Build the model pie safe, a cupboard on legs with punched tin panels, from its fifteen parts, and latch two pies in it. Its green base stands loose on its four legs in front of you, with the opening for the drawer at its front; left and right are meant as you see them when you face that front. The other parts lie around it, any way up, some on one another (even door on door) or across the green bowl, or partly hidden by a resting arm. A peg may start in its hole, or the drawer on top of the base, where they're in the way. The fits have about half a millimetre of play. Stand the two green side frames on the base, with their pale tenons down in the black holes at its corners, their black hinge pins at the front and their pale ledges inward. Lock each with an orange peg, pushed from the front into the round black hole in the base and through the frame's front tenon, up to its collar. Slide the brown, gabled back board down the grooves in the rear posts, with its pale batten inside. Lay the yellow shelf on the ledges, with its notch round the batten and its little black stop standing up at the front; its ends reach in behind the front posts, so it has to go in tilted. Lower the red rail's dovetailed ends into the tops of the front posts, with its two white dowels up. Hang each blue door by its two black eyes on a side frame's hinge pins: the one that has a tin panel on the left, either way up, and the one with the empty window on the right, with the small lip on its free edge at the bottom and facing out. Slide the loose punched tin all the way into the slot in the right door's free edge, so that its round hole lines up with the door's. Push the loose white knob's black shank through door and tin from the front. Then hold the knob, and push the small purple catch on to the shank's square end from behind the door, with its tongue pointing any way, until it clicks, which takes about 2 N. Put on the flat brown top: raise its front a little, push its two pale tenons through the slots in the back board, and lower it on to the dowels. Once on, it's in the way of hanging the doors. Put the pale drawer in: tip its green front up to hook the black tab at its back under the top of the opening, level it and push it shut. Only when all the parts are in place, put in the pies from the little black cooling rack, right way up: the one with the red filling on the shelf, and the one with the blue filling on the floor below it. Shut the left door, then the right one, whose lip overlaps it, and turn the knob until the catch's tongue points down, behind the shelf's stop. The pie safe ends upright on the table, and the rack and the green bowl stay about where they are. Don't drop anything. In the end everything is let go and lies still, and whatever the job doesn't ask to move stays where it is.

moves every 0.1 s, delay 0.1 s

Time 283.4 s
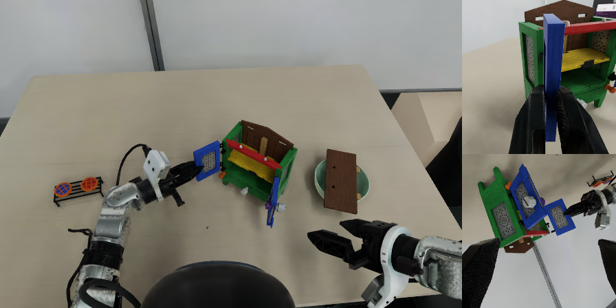C551 R541610305441560554419461457080e583600249 L487629350583499556556500417009e448629278

R502500500
hold
hold
hold
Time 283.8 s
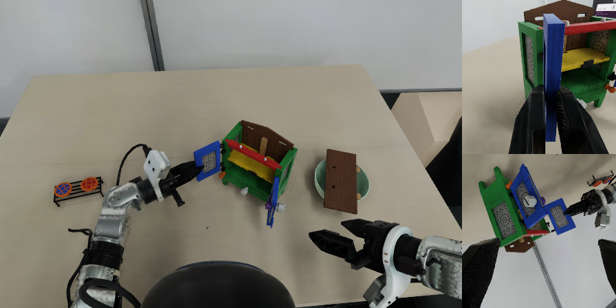C551 R541610305441560555419460457080e583600249 L487629350583499556556500417009e448629278

hold
hold
hold
hold
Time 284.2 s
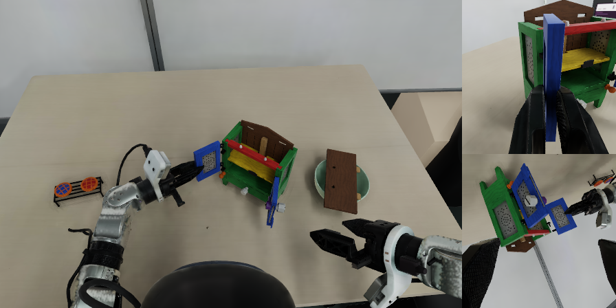C551 R541610305442560555419460457080e583599249 L487629350583499556556500417009e449629278

L501501502
L502501504500499500492
L502504504
L502506502
L500506501
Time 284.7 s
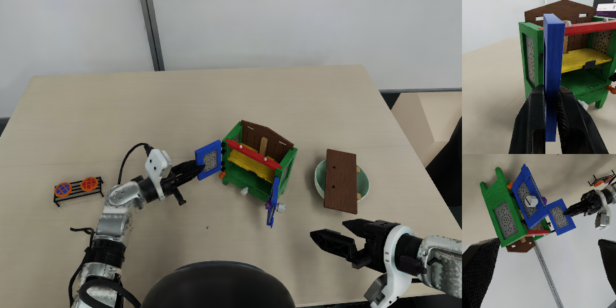C551 R541610305442560555419460457080e583599249 L488630351583499556556500417009e449629279

L500505500
L501504500
L501502500
L501502500
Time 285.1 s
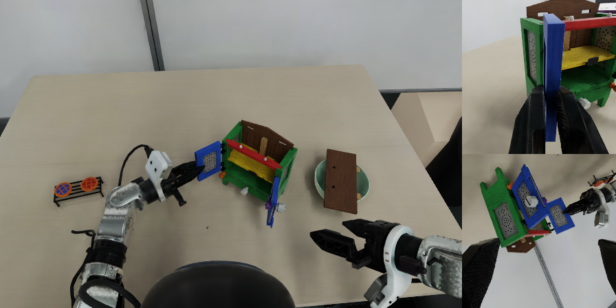C551 R541610305442560554419460457080e583599249 L488631351582499557557500418009e450629279

hold
hold
hold
hold
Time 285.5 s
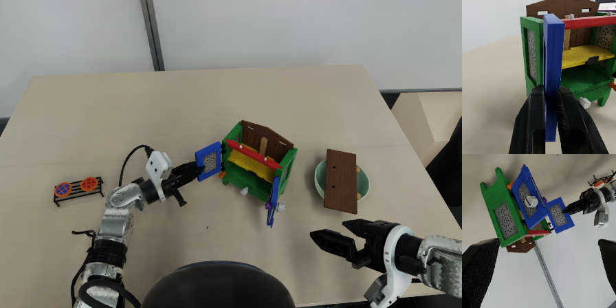C551 R541610305442560554419460457080e583599249 L488631351582499557557500418009e450629279

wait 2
L500501500
L500502500
hold
L500502500
hold
L500501500
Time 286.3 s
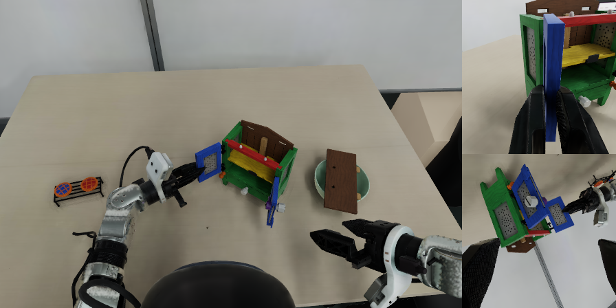C551 R541610305442560554419460457080e583599249 L488632351582499557557500418009e450629279

L500502500
hold
L500502499
L500502500
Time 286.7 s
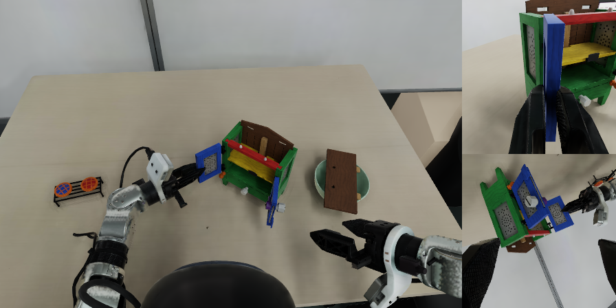C551 R541610305442560554419460457080e583599249 L488633351582499557557500418009e450629279

L500503500
L500505500
L500505500
L500506500
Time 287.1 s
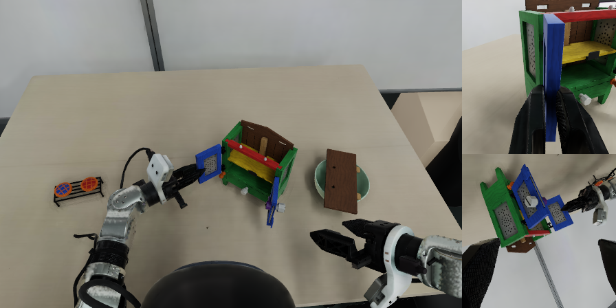C551 R541610305442560554419460457080e583599249 L488634351582499557557500418009e451629279

L500507500
L500506500
L500503500
L500502500
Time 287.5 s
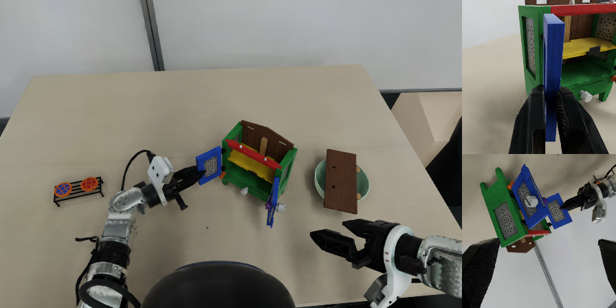C551 R541610305442560554419460457080e583599249 L488635351582499557557500418009e451629279

L500502500
L500502500
L500502500
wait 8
L500500500
L500499500
L500499499500500500523
L500499499500500500523
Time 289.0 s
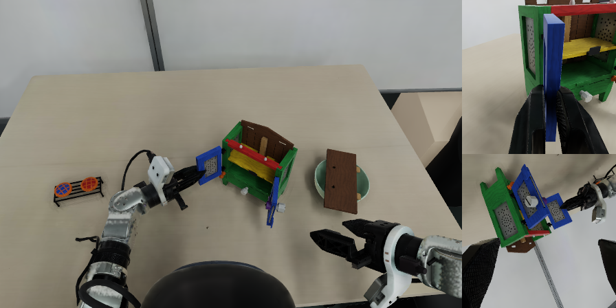C551 R541610305442560554419460457080e583599249 L488635351582499557557500418011e451629279

L499498500501500499517
L499497500
L499497500
L500495500
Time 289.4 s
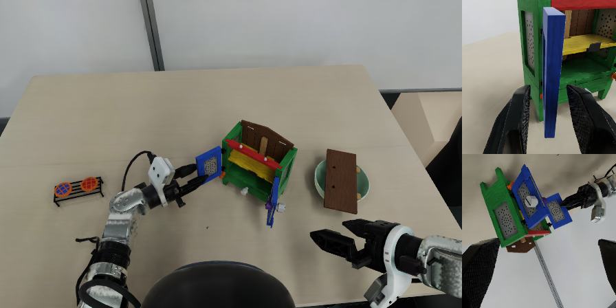C551 R541610305442560554419460457080e583599249 L488636351582500557557499418030e451630279

L499497500
R514501495500500501500 L490499495
R528501489500500502500 L481500489
R532500488 L480499487
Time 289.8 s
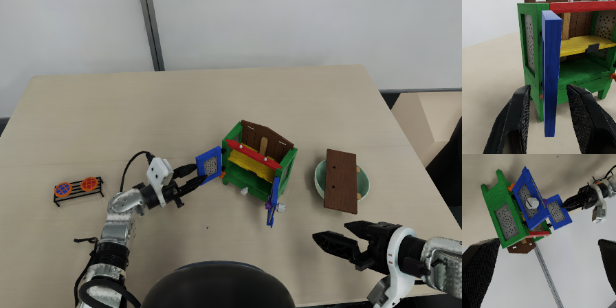C551 R544611304441560554420459457080e583600248 L486636350582500557557500418030e450630277

R522500492501501508500 L482489481502496498520
R513498498503502514500 L483482475503492496520
R505496500504501513500 L489480481503493496511
R504499500502501511500 L501471484504492495500
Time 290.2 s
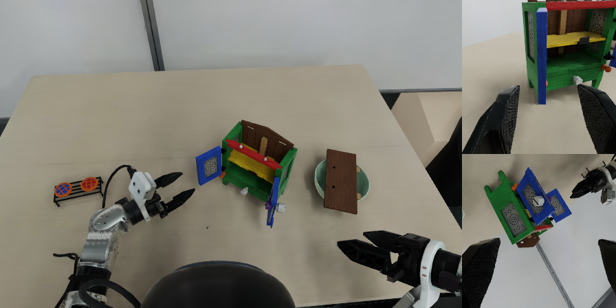C551 R551611302435552555425449458080e583604245 L480635342579498561561500421048e444634268

R502499499502501512500 L505469483503489495500
R503500500502501513500 L507468479503488495500
R502499499502501516500e497510489 L504477487503493497500
R504499500502502519500e496510487 L501489495501497499500
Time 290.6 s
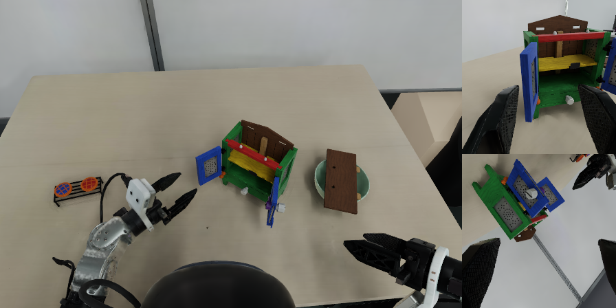C551 R552611301428540556433438458080e582609243 L482625336571492570570500429049e442637260

R504499500503503521500 L498498500
R504497501503503522500 L497501500
R504499500502503522500 L497500501
R504499500502502522500e495506487 L497501501
